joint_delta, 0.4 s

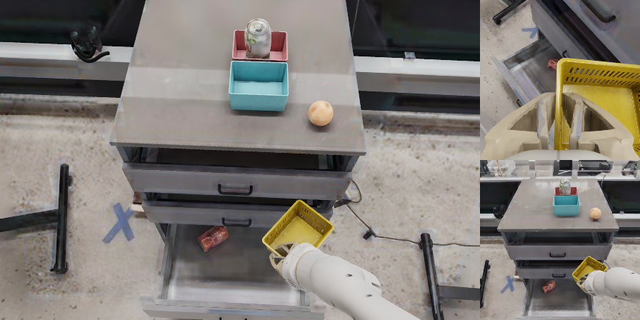R joints 12 -4 14 141 48 12 -71, 428 -107 707, 46 39 -80, 77 -63 13, 3. Camera 144 -20 1627, 51 1 -86, 2 -100 0

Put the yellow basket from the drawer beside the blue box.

R400460637423131560979497
